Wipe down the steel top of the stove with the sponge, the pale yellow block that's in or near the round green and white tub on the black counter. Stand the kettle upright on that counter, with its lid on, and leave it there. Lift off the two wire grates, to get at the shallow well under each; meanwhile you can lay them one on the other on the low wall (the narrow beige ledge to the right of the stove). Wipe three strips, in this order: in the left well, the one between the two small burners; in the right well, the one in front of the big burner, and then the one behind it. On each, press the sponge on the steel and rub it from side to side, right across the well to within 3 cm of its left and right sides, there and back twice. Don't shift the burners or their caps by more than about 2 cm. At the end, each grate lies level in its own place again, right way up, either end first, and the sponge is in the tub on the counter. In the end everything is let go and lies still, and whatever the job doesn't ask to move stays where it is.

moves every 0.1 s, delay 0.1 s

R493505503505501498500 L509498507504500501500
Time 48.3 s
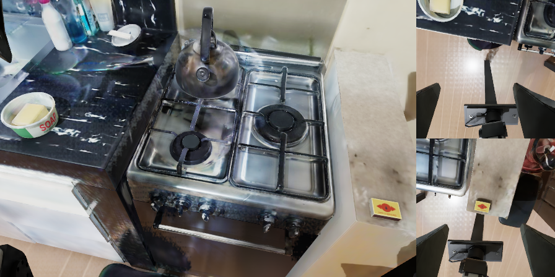C550 R590564336497588547600501504087 L418561341500587549600501497087

R486509506510503497500 L518496515509499502500
R472524514515505497494 L536496531515499501500
R463535521519507498494 L547497540518497500500
R458548525518510500493 L554504548518495499500
R459555526516513500500 L554511552515494498500
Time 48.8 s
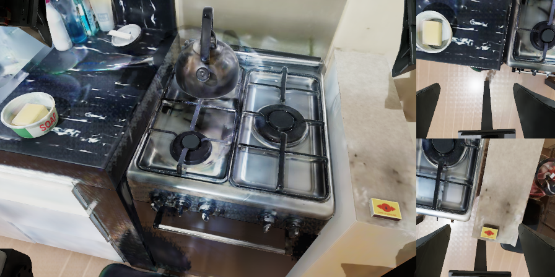C550 R580574345499577564600497505081 L432561354502577564600504492087

R460563528515514499494 L553513553515493498500
R461568529514515498495 L552514554515492499500
R464566529515515498493 L552514552516492500500
R465566528515515498500 L551511553517493500500
R468563526516515497494 L551503554518493499500
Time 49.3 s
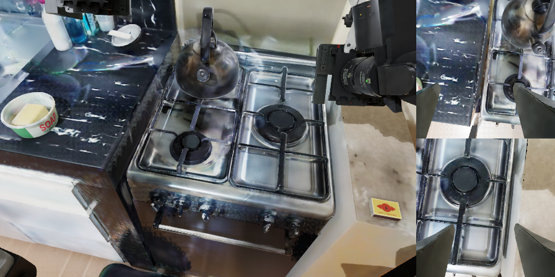C550 R556604362506556583600498494070 L461565380504554584600502494087

R469561525516515496500 L551497555520493499500
R480560516511513496500 L553495556520494499500
R490559508507511496500 L554491556522495498500
R500553502504508497500 L553491555521495499500
R502550499502506498500 L553495554520495500500
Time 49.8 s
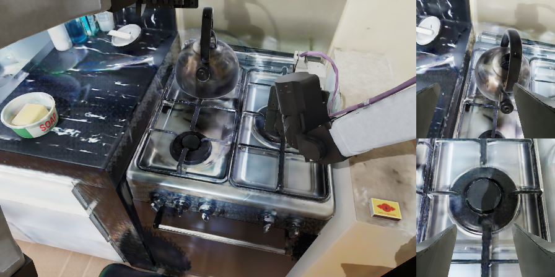C550 R546628371516541590599498484067 L483568402503531595600500497087

R503541496500503499500 L545502550517496501500
R501532496 L536509545515496502500
R499524498 L520518539510498502500
R498523499500500501500 L510524535505500501500
R499516498 L504526528502501501500
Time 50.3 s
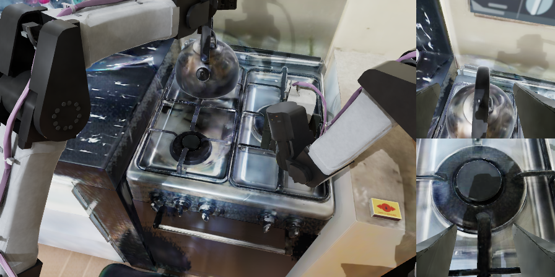C550 R546644371519540590598497481067 L501579422501513599600501499087

R498508498 L501524524502501501500
R498502499 L498521520502500501500
R498502499 L499521518501500501500
R498503499 L501509513
R498503499 L501499509
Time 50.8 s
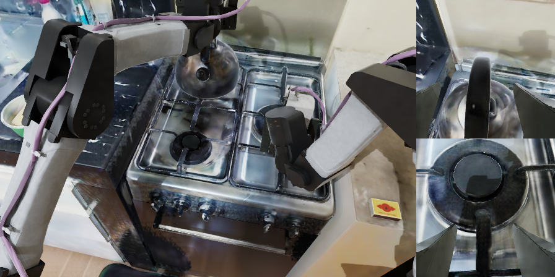C550 R546645371519541589598497481067 L501593428499516599600504500087

R498502499 L500489508504501498500
R498502499 L500486507504501498500
R498502499 L500487507503501498500
R498503499 L500487507503501498500
R498503499 L499487507503500498500
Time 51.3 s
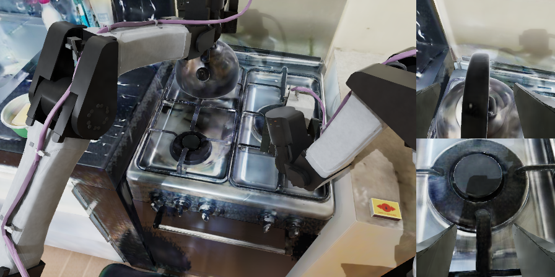C550 R546646371519541590598497481067 L501593428500516599600503500087

R498502499 L499489507503500499500
R498502499 L499490506503500499500
R498502499 L499491506
R498502499 L499491506
R498502499 L499491506
R498502499 L499491506
R499502499 L499491506
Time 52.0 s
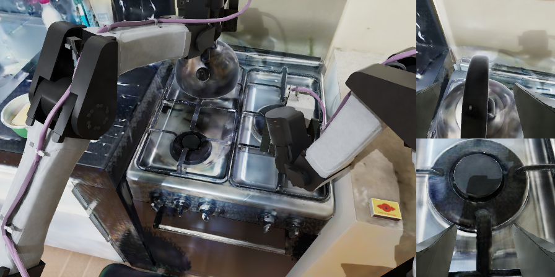C550 R546646371519540590598498481067 L501592428500515599600503500087

R499502499 L499491506
R499502499 L499493505
R499502499 L499497504
R499502499 L500500502
R499502498 L501501502
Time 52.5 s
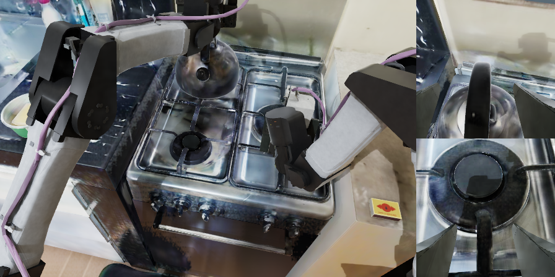C550 R546646371519540590598498481067 L501590430499513599600503500087

R499502498 L501501501
R499502498 L501500501
R499502498 L501500501
R499502498
R499502498
R499502498
R498502499500499500477 L502504502499503499489
R498502499500499500477 L502508502497505499489
R498502499500499500465 L502511502495506498480
R498502499500499500477 L502513501494507498486
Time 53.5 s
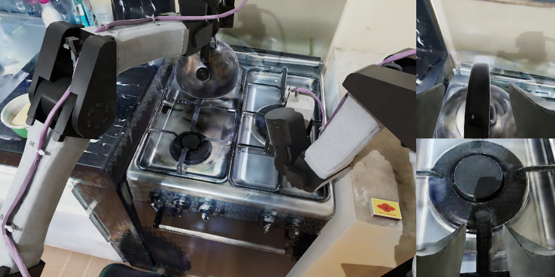C550 R546646371519539590598497480035 L500591430503515599600503497071

R498502498500499500465 L503510500495505498460
R499502498499499500477 L504506499497503498460
R499502498499499500492 L504504499498502498460
R499502499499499501495 L501503499499500499472
R499502499499499501495 L500503499499499499476
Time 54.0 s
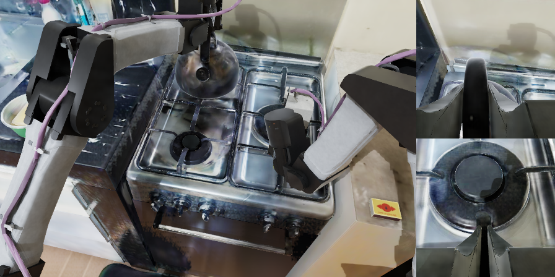C550 R546646371519538590598497480006 L501593430509518598600501491025

R500502499499499500495 L500503499499499499476
R499502499 L499503499499499499476
R499502499 L499503499
R499502499 L500503499
R499502499 L500503499
R499502499 L500503499
R498469508506501504495 L500503499
R497435518513504507495 L500503499
R496421520514504507495 L499461499506499495490
R494410524517504508495 L499418499513499490490
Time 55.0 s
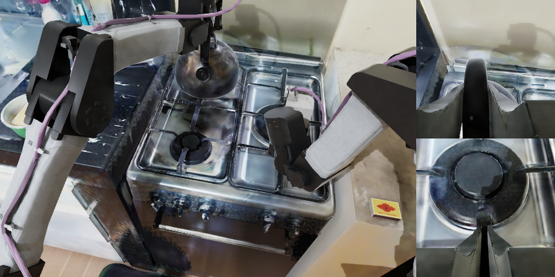C550 R546644370519541589598496481006 L502593430509518598600501491025

R494392526519504509495 L492368490521498485490
R495374527522505510495 L486318481530498481490
R506365528524506510495 L481312471530498481490
R518362529526506511495 L476306462529498482490
R541385523523507508495 L466299454530497482490
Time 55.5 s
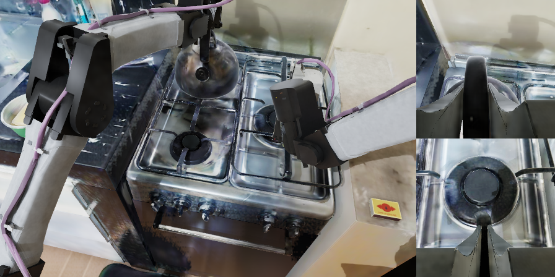C550 R545626368515544589599497484006 L501592429508524597600502491025

R540411520521508506495 L468302459532497482490
R552430514518508503495 L461303456533497482490
R564447506515507500495 L441319462532497484490
R576451503515505499495 L422338467531496486490
R584447505517506498495 L408354474530495489490
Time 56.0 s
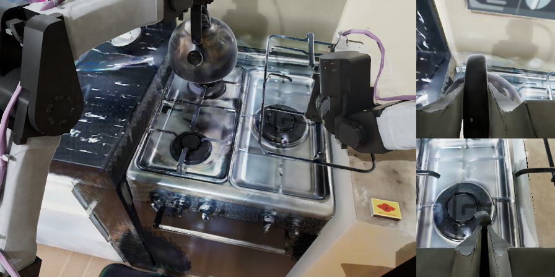C550 R566615369519541589598500480006 L492571422510519598599498490025

R582442507518504496495 L402365478529494491490
R577441508518502495495 L405369476529495494490
R573443509518499494495 L414367472530497496490
R566450510517498494495 L426362470532500496490
R560457511516498493495 L434356468533503497490
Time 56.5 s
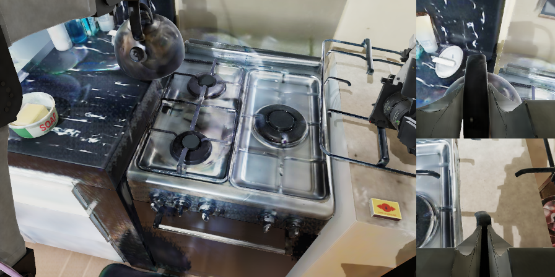C550 R599615366527540588596499472006 L452574426497522598600501502025

R542468512514497493495 L441353467534504497490
R528480512512496494495 L447353467534505499490
R515483511511496495495 L462361468534505500490
R509479513512497495495 L476371470533505501490
R510472515514499495495 L494385473531505501490
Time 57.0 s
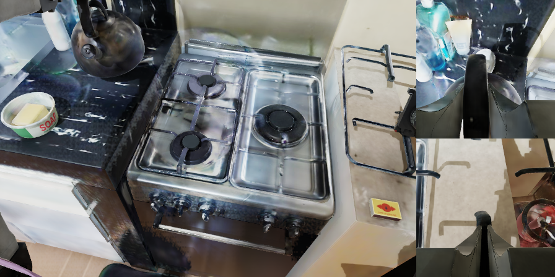C550 R608622366525540588596498474006 L429571427496519598600499504025

R513468516515501494495 L506395475529505501490
R514464515515502494495 L514390475529506500490
R514461514514502495495 L514382476530506500490
R514458514513502495495 L512375477531504500490
R514456515514502495495 L511372478531503500490
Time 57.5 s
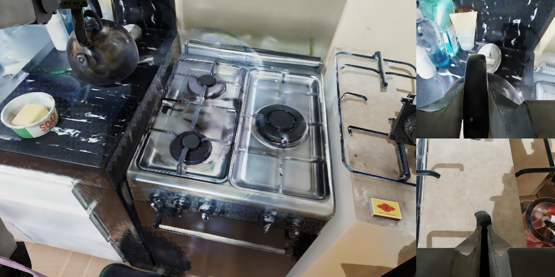C550 R607626366523540589597498475006 L426577426498520598600500502025

R514455516514502494495 L510373477531503500490
R514455516514502494495 L509374477531503500490
R515455516514502495495 L510374477530503500490
R515455516514502495495 L509374477530503500490
R519460515515503493495 L509381479527502501490
R524465515515504491495 L509389480523502503490
R525470514514504491495 L509393482522502503490
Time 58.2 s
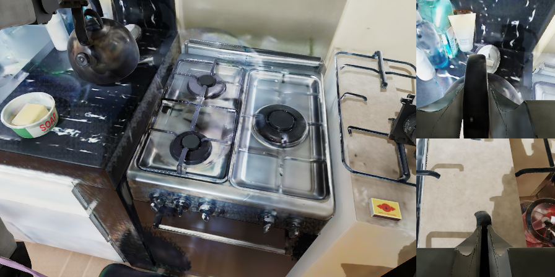C550 R608627366524538590597497475006 L426578426498522597600500502025

R524474512513504492495 L508393485523501503490
R521475512512504493495 L508389490528501503490
R518474514513503493495 L508390492530501502490
R516477511510503494495 L507422495522502502490
R515482507508503495495 L506457496513501502490
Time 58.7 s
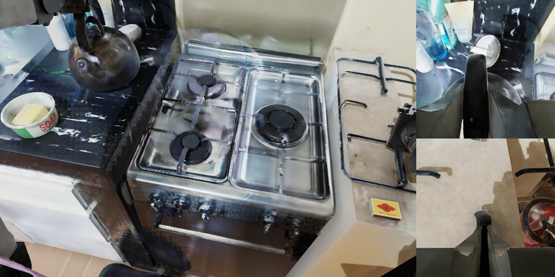C550 R610633366525538589597495475006 L427580425499525597600501501025

R514489504505503496495 L506492494504501502490
R512499500502503497495 L506515495498501502490
R512499499502504498534 L506499496501502502540
R512499498501504498534 L507496496502502502540
R512498497500503498524 L507496496502502502533
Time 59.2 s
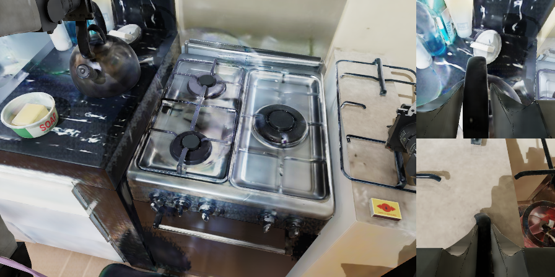C550 R610633367526535590597494475026 L427585425498527596600502501047

R511498497500503498500 L506499495
R510498497500503498500 L506500495
R510499497500503498500 L506501494
R511499497500503498500 L506501494
R509487495498503499500 L506501494
R506476493496504500500 L506501494
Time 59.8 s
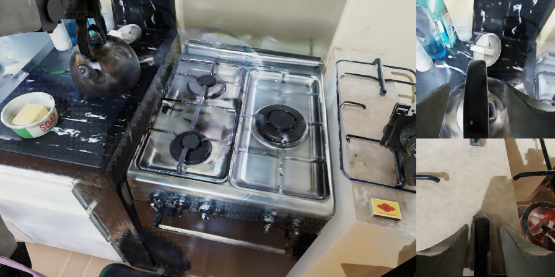C550 R610633367526535590597494474039 L427584425498525597600502501065

R497437502501503498500 L502487491499499502500
R491400516510502495500 L496471489499497502500
R468407533516501495500 L497452474502497502500
R449435538515502496500 L497429464508498501500
R435477528507504500507 L496436445510500500500
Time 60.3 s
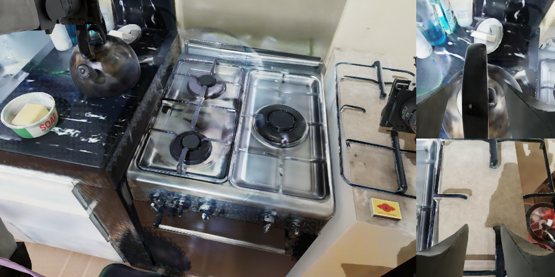C550 R599617368521539590598493480039 L427584420497532595600503502065

R435490523504506500507 L494464431507503500500
R438484525506509501507 L486510430494504500500
R438478528508509501500 L480539435484505501500
R438476529509510502505 L474549440480506501500
R437477529509509502500 L475547442482507501500
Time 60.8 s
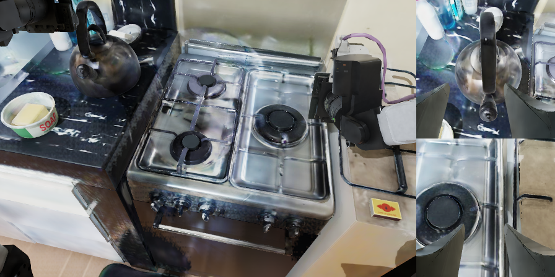C550 R560620376515541590599492488049 L421583391499540592600503499065

R436477529509509502505 L469544451481508501500
R434477530509509503500 L464545459478510501500
R433476530509508504506 L451537480475511501500
R432476530509507504500 L442530500473513502500
R431476529509507505505 L446522516480513503500
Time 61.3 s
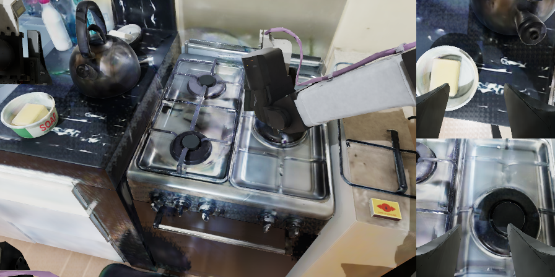C550 R527621384514541590599491489057 L402604374506575566600498493065

R429476529509506505500 L456519520487512504500
R429477529509506505505 L477525513494510503500
R429477530509506505500 L489531508498507503500
R444491526509506505500 L496520503501504501500
R459504522508506506500 L499514497
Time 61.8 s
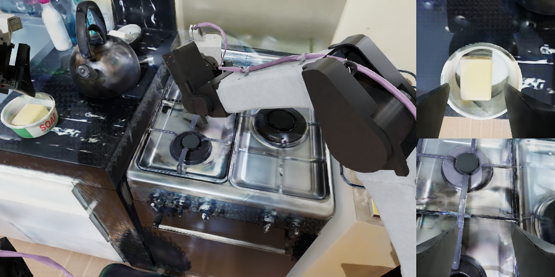C550 R496623392512539591599491490063 L391613380508582557599502484065

R485524514506506503500 L500509496
R501537509504506502500 L500507497
R507528508504506502500 L500507497
R509521506503505501500 L500507497
R508513508503504502500 L500507497
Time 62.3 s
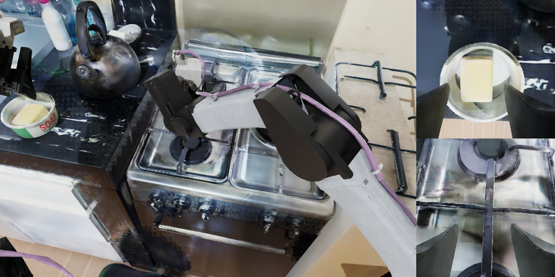C550 R488640394512538592599493489063 L391614379508582557599502483065

R508510509503504502500 L500507497
R508504508503504501500 L500507497
R508498508503504501500 L500506497
R508492509503504502500 L500504498
R507488509504504502500 L500502500
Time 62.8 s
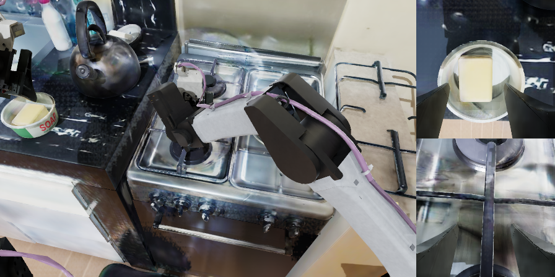C550 R488646394512539591599493489063 L391616379509582556599501483065

R507488509504504502500
R507489509504504502500
R508489509503504502500
R508489508503504501500
R508490508503504501500
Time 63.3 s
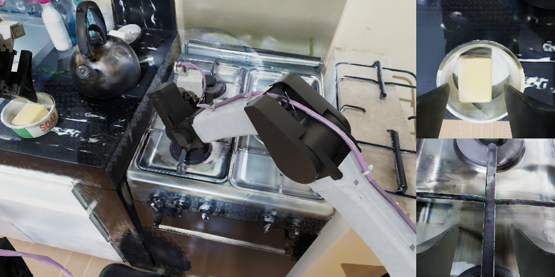C550 R488646394512538592599494489063 L391616379510582556599500483065

R508490508503504501500
R508489508503504501500
R508489508503504501500
R508489508503504501500
R508489508503504501500
R508490508503504501500
R508490508503503501500
R506490507503503501500
R505491506502503501500
R505491506502503501500
R505491506502503501500
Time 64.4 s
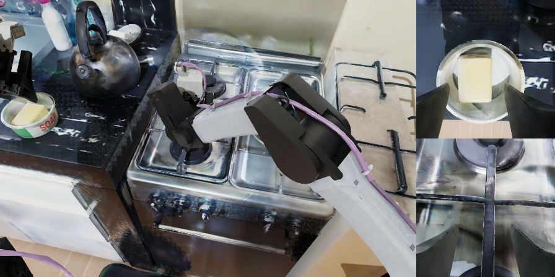C550 R488646394513538592599494489063 L391616379510583556599500483065

R505491506502502501500
R505491506502502501500
R505491505502502501500
R505491505502502501500
R505491506502502501500
R505490506502502501500
R505490506502502501500
R510485510505505501489 L499510501500499500500
R516480514508508500489 L498520502500498500500
R516481513507508500467 L500528498498497500500
R515486510504506499473 L502534492495497498500
R512489508503504499460 L503532491495498499500
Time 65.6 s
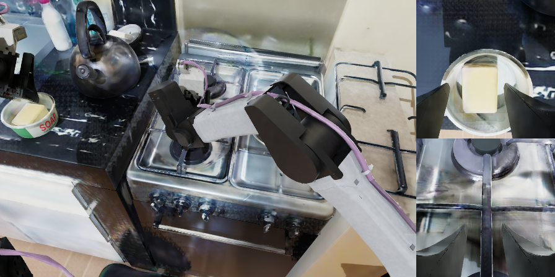C550 R490644396516534593599496485026 L390621381509581558599502483065

R509489507503503499473 L502529492496498499500
R509490507502503499488 L502521492497498499500
R509490507502503499495 L502514492497498499500
R508489507502503500495 L502509492497498499500
R508489507502503500495 L502507493497498500500
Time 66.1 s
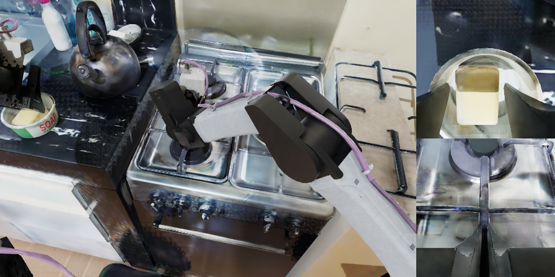C550 R490644396516533593599496484006 L390627381509581558599501483065

R507441514510506505495 L502507493497498500500
R506393520517509510495 L502507493497498500500
R507377519517509510495 L502507493497498500500
R506362519517509511495 L502507493497498500500
R513352515516507512495 L501505495
R520345512516505512495 L501502497
